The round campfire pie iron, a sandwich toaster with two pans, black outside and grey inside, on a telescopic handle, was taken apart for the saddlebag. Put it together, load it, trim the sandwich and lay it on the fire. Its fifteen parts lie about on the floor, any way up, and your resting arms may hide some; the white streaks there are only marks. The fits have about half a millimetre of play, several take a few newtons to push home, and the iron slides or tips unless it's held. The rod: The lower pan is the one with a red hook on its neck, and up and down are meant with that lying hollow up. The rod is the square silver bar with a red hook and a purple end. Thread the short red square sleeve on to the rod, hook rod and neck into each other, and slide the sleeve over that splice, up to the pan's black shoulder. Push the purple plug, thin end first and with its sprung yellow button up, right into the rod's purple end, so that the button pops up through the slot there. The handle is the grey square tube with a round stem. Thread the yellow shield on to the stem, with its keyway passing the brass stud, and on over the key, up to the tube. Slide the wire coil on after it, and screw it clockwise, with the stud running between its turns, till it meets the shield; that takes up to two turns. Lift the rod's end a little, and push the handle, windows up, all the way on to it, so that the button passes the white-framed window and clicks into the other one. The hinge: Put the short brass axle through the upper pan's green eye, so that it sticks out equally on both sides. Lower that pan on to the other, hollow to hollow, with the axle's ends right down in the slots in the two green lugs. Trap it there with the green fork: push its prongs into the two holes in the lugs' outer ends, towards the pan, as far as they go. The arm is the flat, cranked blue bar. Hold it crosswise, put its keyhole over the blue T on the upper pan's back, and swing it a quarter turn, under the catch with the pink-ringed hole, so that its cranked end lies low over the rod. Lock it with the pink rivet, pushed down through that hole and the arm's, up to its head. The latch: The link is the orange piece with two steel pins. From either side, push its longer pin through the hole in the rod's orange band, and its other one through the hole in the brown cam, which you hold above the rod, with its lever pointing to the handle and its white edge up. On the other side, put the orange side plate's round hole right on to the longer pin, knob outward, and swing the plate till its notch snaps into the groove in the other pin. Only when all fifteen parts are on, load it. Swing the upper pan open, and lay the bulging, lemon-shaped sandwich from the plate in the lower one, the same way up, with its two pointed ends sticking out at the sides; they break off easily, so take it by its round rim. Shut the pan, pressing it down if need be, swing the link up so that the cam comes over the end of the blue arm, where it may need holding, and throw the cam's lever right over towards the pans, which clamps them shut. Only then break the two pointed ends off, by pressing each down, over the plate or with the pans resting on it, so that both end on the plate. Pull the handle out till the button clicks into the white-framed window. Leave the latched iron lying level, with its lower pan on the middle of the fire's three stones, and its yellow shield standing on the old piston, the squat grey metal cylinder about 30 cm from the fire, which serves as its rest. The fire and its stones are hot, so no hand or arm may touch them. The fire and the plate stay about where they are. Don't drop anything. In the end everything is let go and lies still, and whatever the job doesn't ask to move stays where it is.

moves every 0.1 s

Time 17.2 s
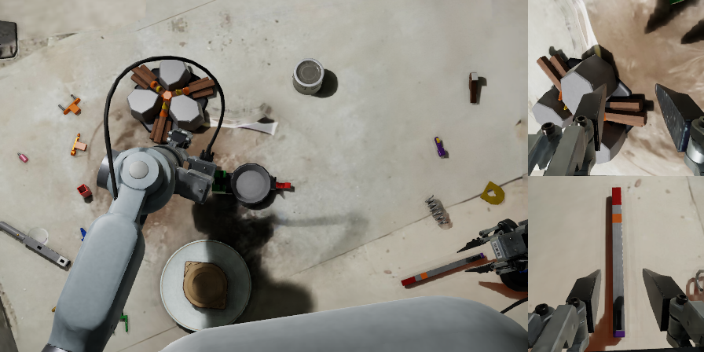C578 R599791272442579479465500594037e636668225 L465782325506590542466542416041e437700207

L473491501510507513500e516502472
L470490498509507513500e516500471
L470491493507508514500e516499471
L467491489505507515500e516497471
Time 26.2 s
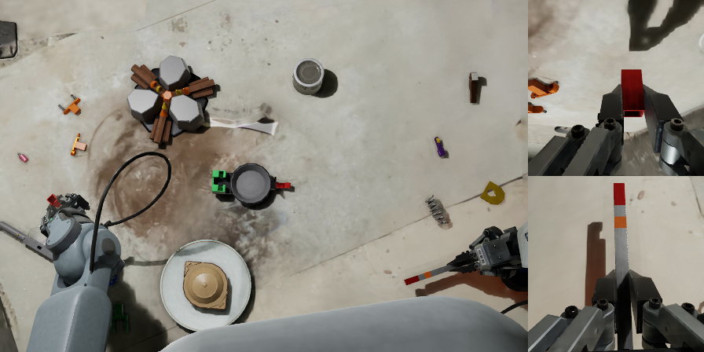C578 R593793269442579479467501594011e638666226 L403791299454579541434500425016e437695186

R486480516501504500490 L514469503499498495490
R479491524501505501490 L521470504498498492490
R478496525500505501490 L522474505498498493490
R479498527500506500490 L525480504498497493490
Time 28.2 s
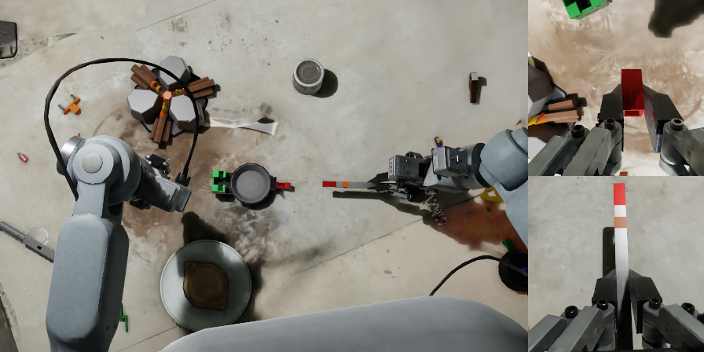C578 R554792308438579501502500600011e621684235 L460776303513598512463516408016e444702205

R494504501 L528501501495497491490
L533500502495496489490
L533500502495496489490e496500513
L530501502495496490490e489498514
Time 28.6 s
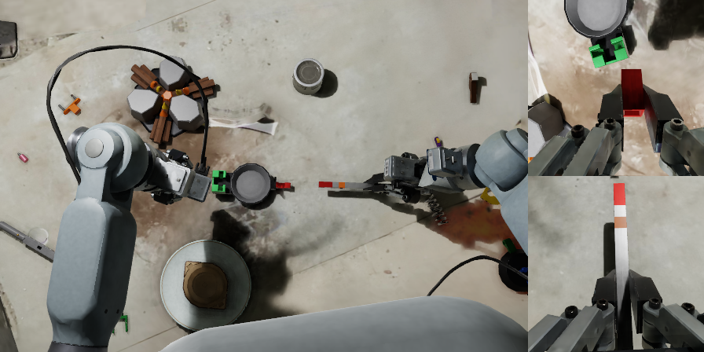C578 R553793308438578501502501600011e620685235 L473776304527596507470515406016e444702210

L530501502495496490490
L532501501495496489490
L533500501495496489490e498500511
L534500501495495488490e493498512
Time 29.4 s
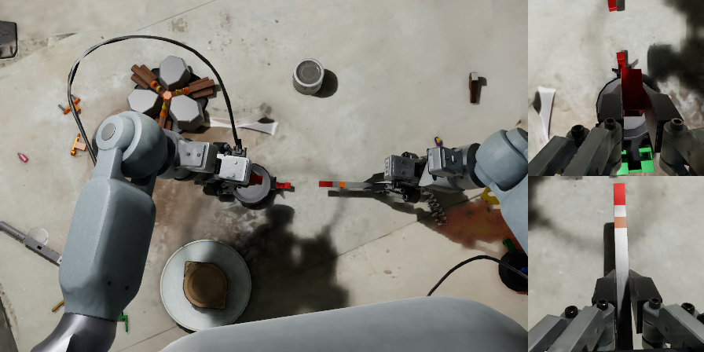C578 R553793308438579501502500600011e620685235 L502775307559581501488510401016e444702219

L528506499495497491490
L532508500494496489490
L534506501495496489490e504500512
L529513501495496490490e498498514
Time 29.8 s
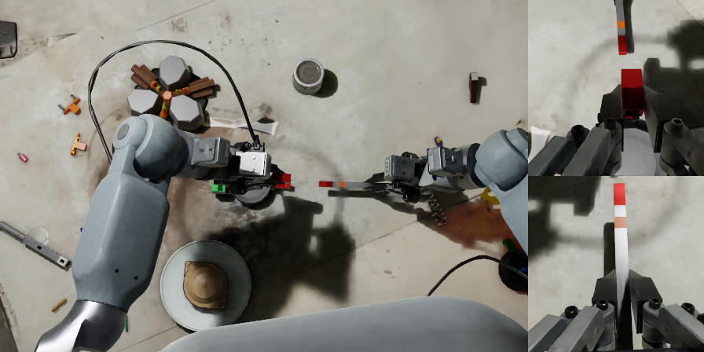C578 R553793308438579501502500600011e620685235 L515777308571570500495505400016e446702223

L523521499495498492490
L522521498496498493490
L515511499498498496490
L509511499498499497490e491497511
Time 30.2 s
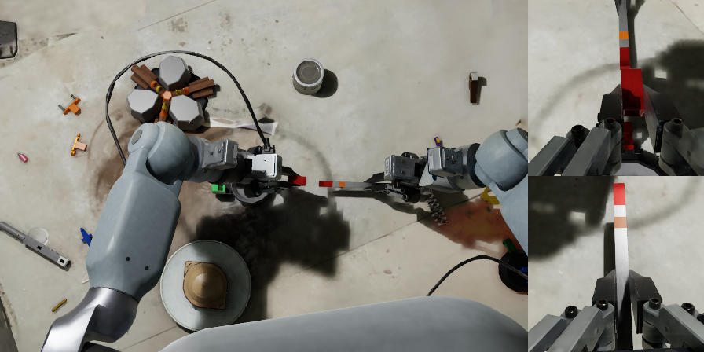C578 R553793308438579501502500600011e620685235 L523784309577563500499501400016e449702227

L508513501499499497490e489496515
L503518497499500499490
L504511497
L503507499
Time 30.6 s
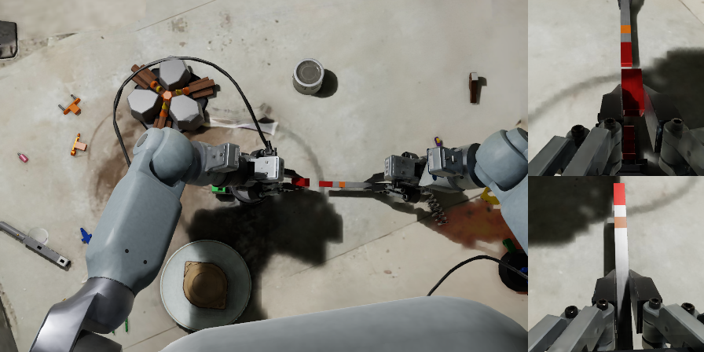C578 R553793308438579501502500600011e620685235 L524789308579562500500500400016e446701231

L503506501e494497510
L502507500e492496511
L498509498
L499508499
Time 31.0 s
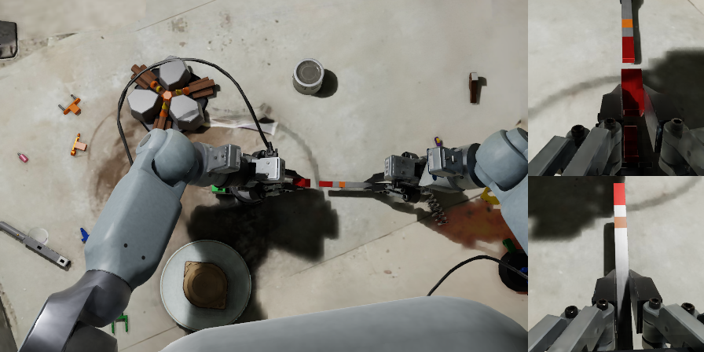C578 R553793308438579501502500600011e620685235 L525791309579562500500500400016e445701233

L501508500
L503504500
L502501499e495498506
Le494498505
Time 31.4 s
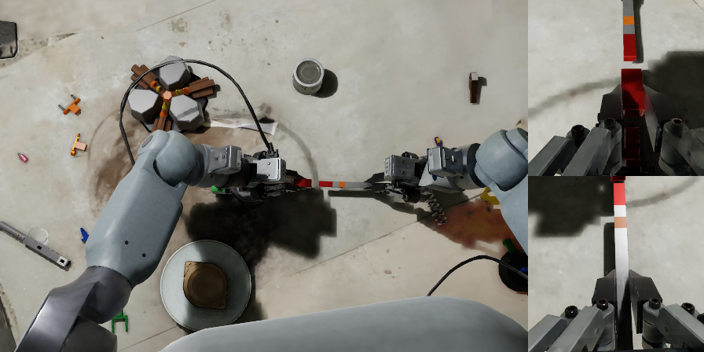C578 R553793308438579501502500600011e620685235 L525793309579561500500500400016e444700235

L498501499
hold
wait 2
R497500500
R494500500
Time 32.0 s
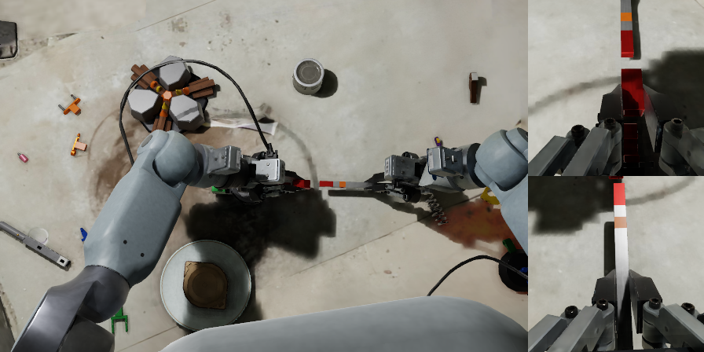C578 R553793308439579501502500600011e620685235 L525793308579562500499500400016e444700235

R491500500500499499490
R489500499
R489499500
R490499499
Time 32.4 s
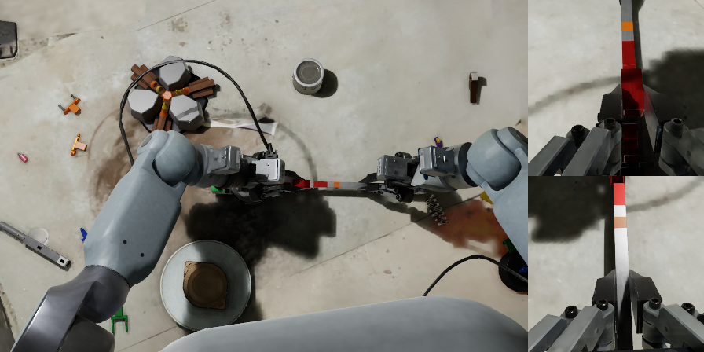C578 R551794308439580500501501600011e620685236 L525793309579562500499500400016e444700235

R490499500
R490499500
R490499500
R490498500
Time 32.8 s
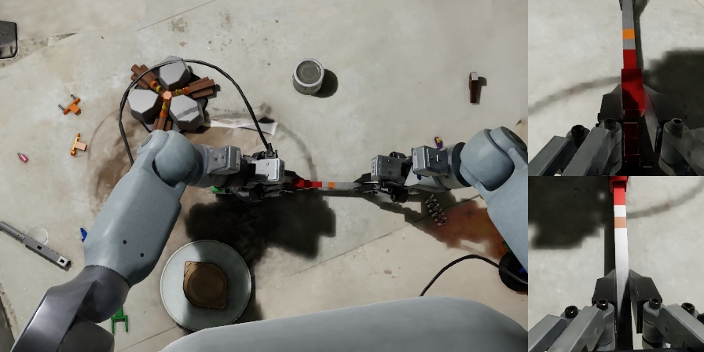C578 R548794308440580500501501600011e618686236 L525793309579562500499500400016e443700235

R489498500
R490498500
R490498500
R490498500
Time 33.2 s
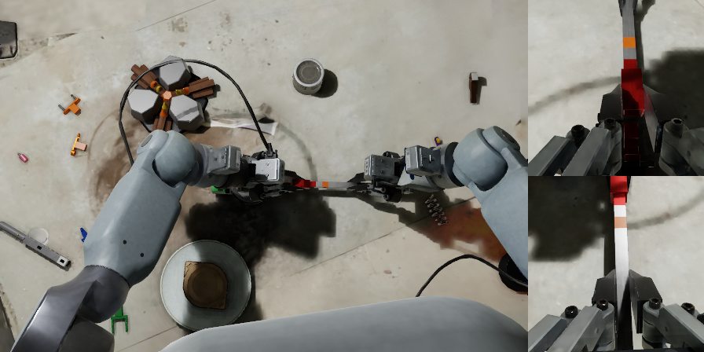C578 R545793308440580500501501600011e618687236 L525793309579562500499500400016e443700235

R489499500
R489499500
R490499500
R490499500
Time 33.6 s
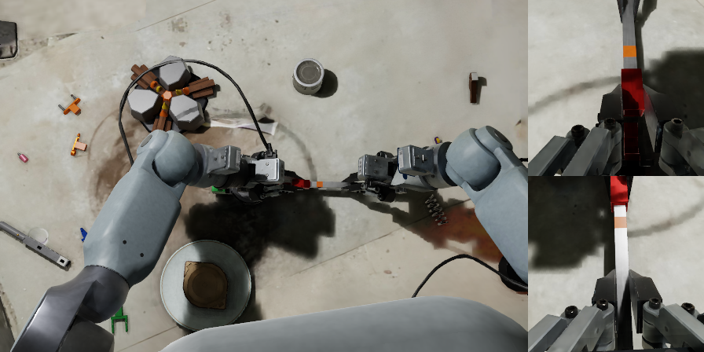C578 R542793308440580500501501600011e617688236 L524793309579562500500500400016e443700235

R492499500
R493499500 L502499500
R494498500 L503499500
R494498500 L503499500
R494498500 L503499500
R494498500 L502499500
R494498500 L502499500
R494499500 L502499500
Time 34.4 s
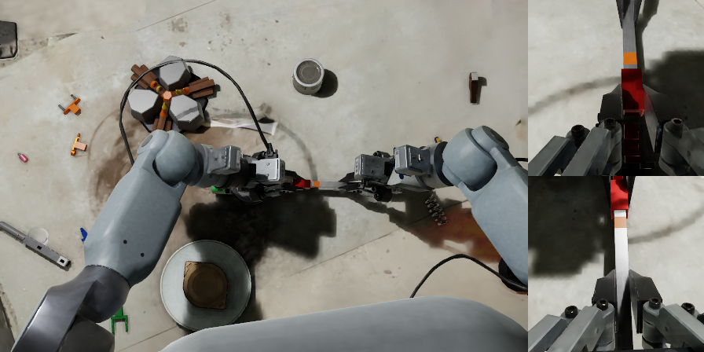C578 R540793308439579500501500600011e616688236 L525793309579561500499500400016e444700235

hold
R503501500 L495502500
R503501500 L495502500
R503501499 L496502500
R503501499 L496502500
R503501499 L496502500
R503501499 L496502500
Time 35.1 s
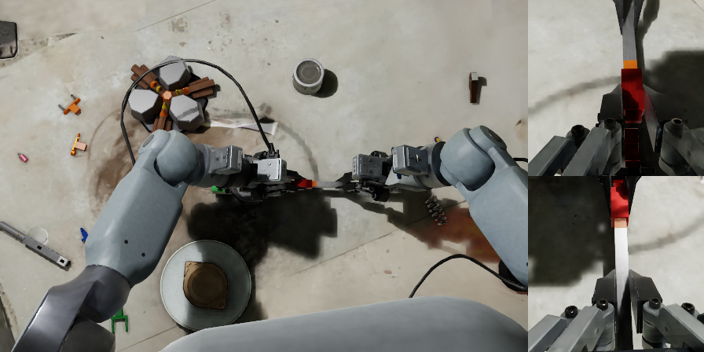C578 R539793308439579500501500600011e616688236 L526793309579561500499501400016e444700235

R503501499 L497501500
R503501499 L498501500
R503501500
hold
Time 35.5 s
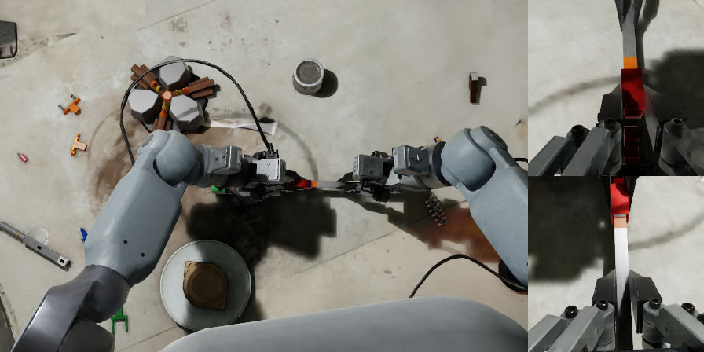C578 R540793308439579500501500600011e616688236 L525793309579561500499500400016e444700235

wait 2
R496500500
R491500500
R489500501
R492500501
R493500500501500501490
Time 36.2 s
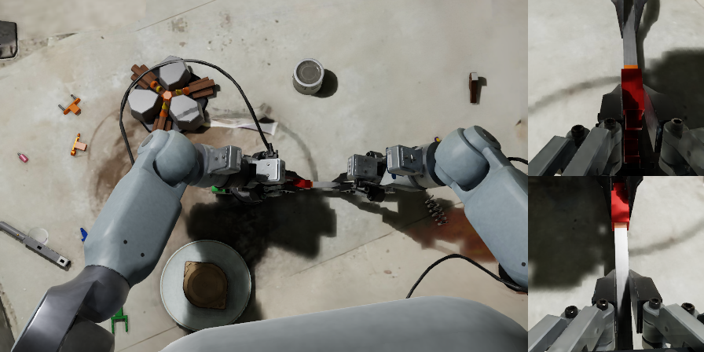C578 R537793308439579500501500600011e614689236 L525793309579562500499500400016e444700235

R492500500
R491500500
R491500500
R493500500
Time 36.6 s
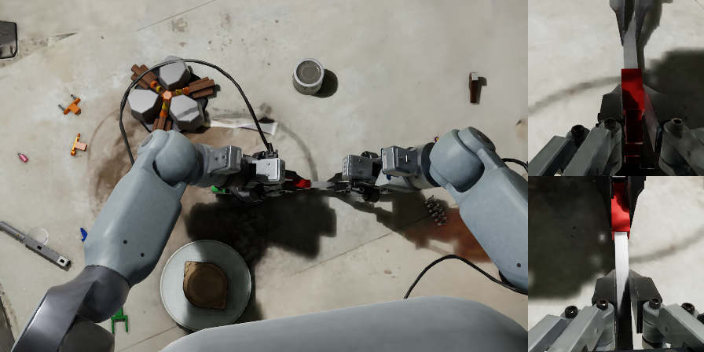C578 R535793308439579501501500600011e614690236 L525793309579562500499500400016e444700235

R496500500
R497500500
R498500500
R498500500
R498500500
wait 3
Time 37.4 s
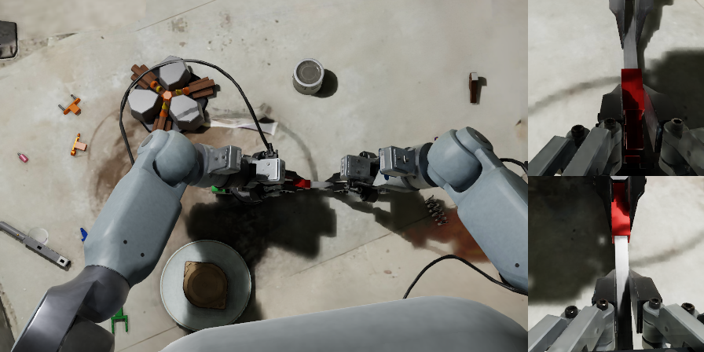C578 R534793308438579501501500600011e613690236 L525793309579562500499500400016e444700235

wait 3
L500500500499500500514
L500500500499500500510
L501500501500500506508
L503500500501500512500
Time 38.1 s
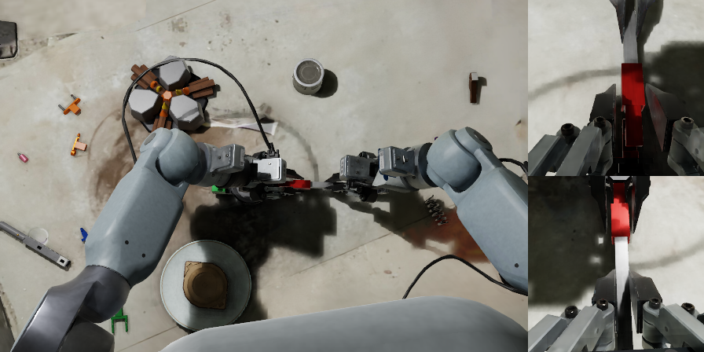C578 R534793308439579501501500600011e613690236 L524794308574567499500499400025e443700235

L507495500502501513500e491498499
L506496500501500512500e491497503
L504497501502501513500
L504497501502501513500
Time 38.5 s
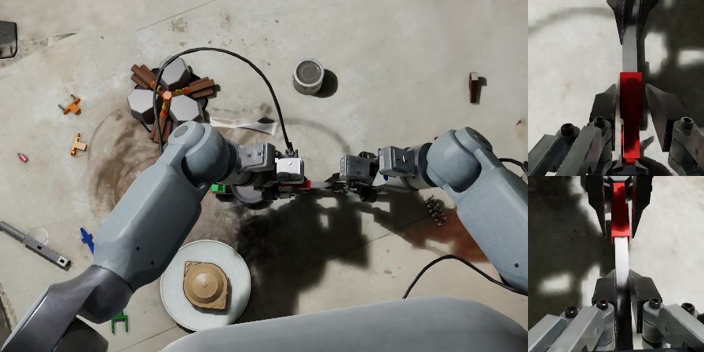C578 R534793308439579501501500600011e613690236 L525794308560580499500499400025e441699235

L505495501501500507475
L505496501501501501475
L500499500500500500485
L499500500500500500485
L499500501500500500485
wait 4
R500502500 L500502500
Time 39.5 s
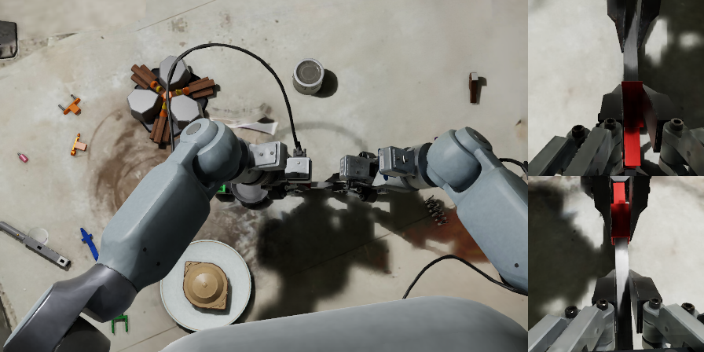C578 R534793308438579501501500600011e613690236 L527793308557582500500500400016e442699235

R500504500500501501490 L500504500500501501490
R501505500 L501505500
R501505500 L502505500
R501505500 L501505499e496497506
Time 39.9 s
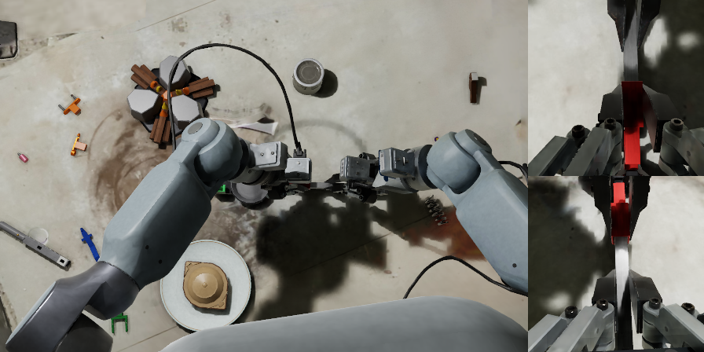C578 R534795308438578501502500600011e612690236 L527795309557582499499500400016e442699236

R500506500 L501505500e495497507
R499506500 L497506499
R499505500 L497505499
R500505500 L498505499
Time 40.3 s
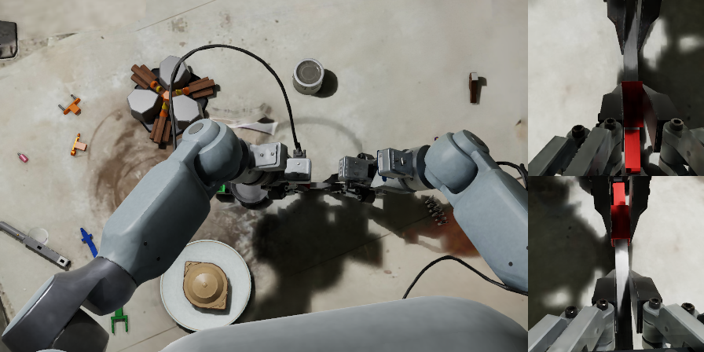C578 R533796308438578501502500600011e611691237 L527796309557582499499500400016e441699238

R500506500 L499506499
R501504499 L500504499e497498505
L502501499e497498504
hold
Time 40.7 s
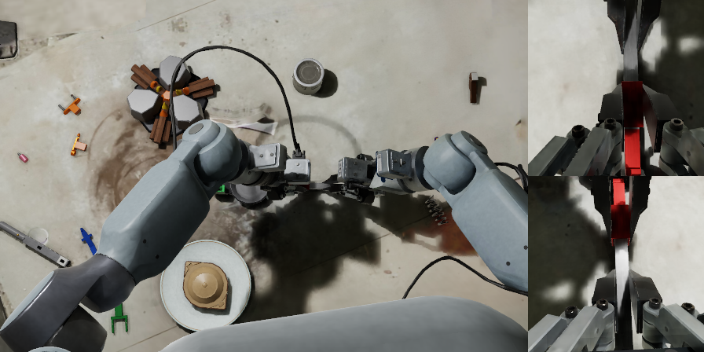C578 R533798308438578501502500600011e611691237 L526798309557582499499500400016e441698239

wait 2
L498501500
L495500500
L494500500
L494500500
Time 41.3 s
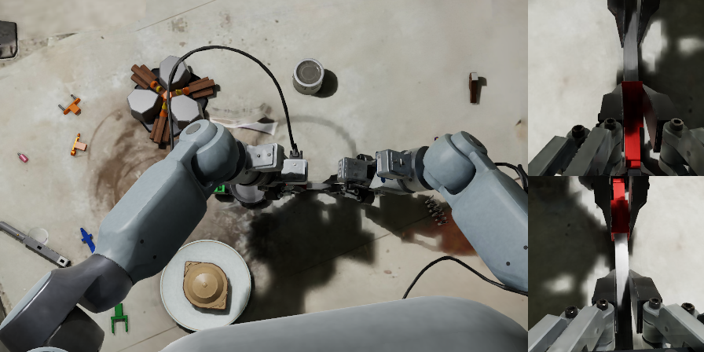C578 R533798308438578501502500600011e611691237 L525798309556583499499500400016e440698239

L493500500
L491500501e490496503
L490500501e489496503
L489500501
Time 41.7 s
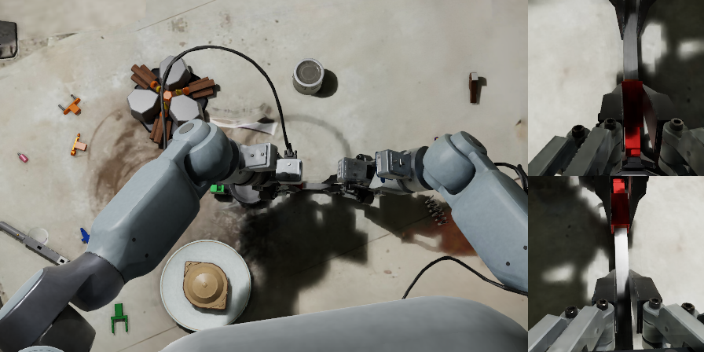C578 R533798308438578501502500600011e611691237 L522797309557582499499500400016e437697240

L492500501
L494500501
L493500501
L492500501
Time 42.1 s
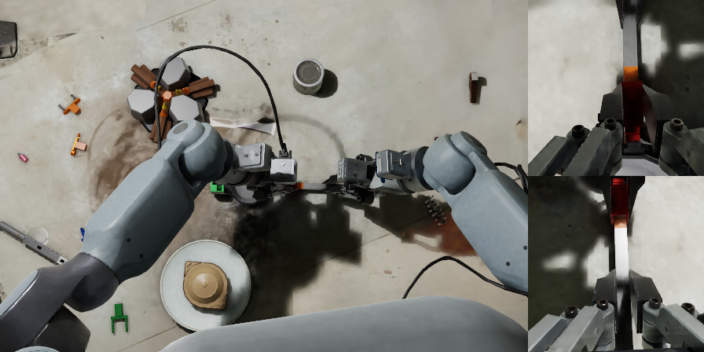C578 R533798308438578501502500600011e611691237 L520798309556583499499500400016e435696239

L492500501
L492500501
L493500501e492496503
L495500501e494497503
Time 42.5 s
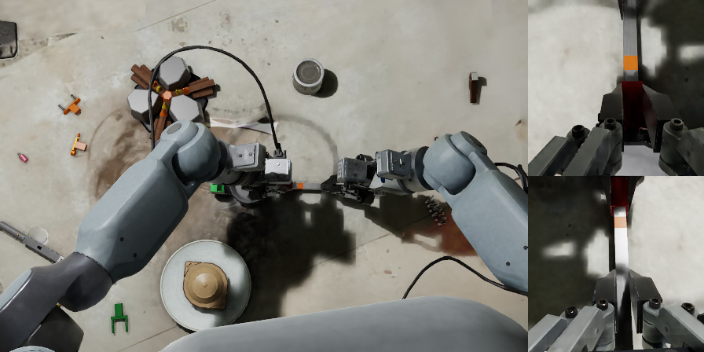C578 R533798308438578501502500600011e611691237 L518797309557582499499500400016e434696240

L497500501
L498500501
L497500501
L497500501
L498500501
L498500501
L497500501
L497500501
L498500501
L498500501
L497500501
L497500501
L498500500
L499500500
R500500500500500500520 L499500500500500501517
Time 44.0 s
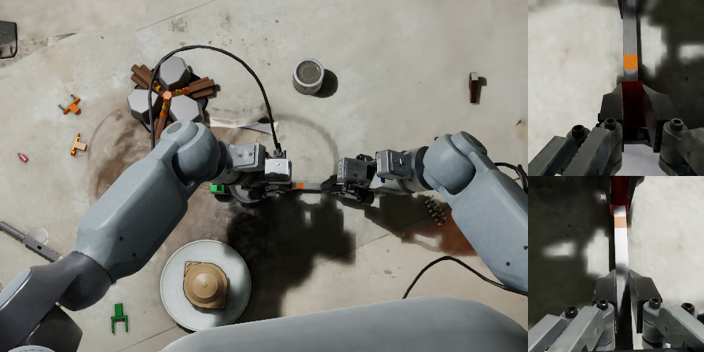C578 R533798308438578501502500600012e611691237 L518797308556583499499500400016e433696240

R500500500500500500520 L499500500500500501518
R499499500500500501516 L499500500500500500514
R496499499500500501505
R497499499
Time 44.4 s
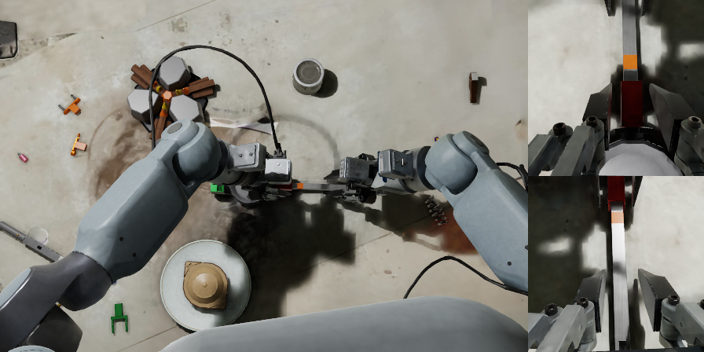C578 R534798309438579502502500600029e611691237 L518797308556583499499500400032e433695240

R497499499
R496499499
R500488500 L500492500
R504478500 L500483501
R514477503502504504500 L511481501
R521481504504509508500 L521484500501500501500
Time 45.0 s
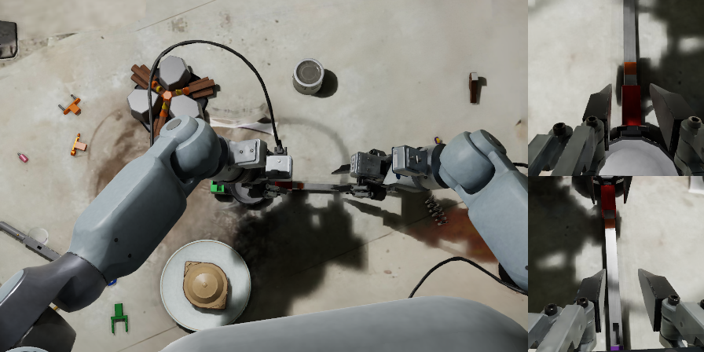C578 R539791310435576506507498600029e615688233 L519792309555583499500499400032e432695239

R530490502503513508500 L532489498
R531494503503514509500 L540491497500500500500
R520498501502509506500 L527495498
R523500501500511504500 L519499499501500501500
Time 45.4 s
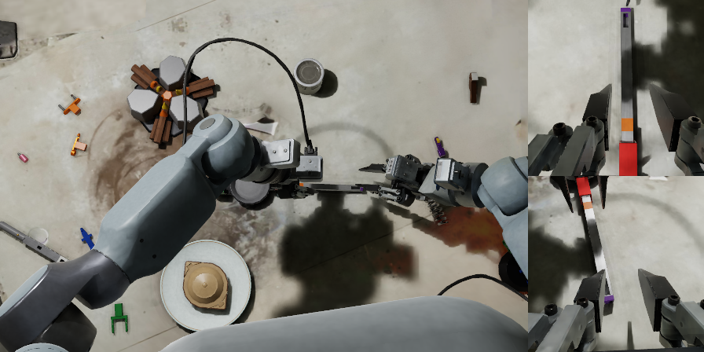C578 R550789312430569521525496597029e619685225 L530790308555584499500499400032e438697241

R526495505501516507500 L517503500
R534497503499518505500 L516501499
R533498502498518504500 L505501500
R530496504497519503500 L498502501e496497507
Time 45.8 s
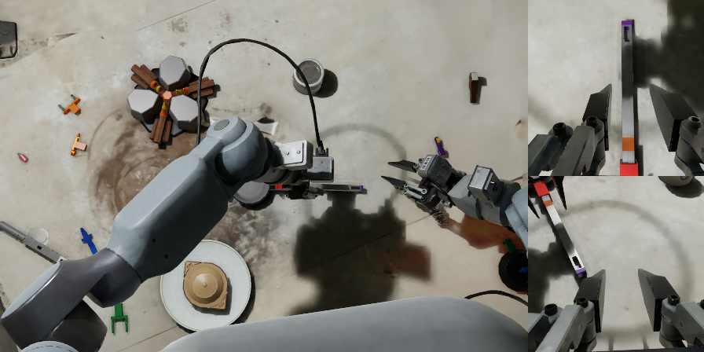C578 R564787315434565538550500587029e620683216 L535790308555584500500500400032e441697242

R528496503496519502500 Le495496507
R526495504496518500500 L497501501
R525495504495518499500
R522494504495517499500
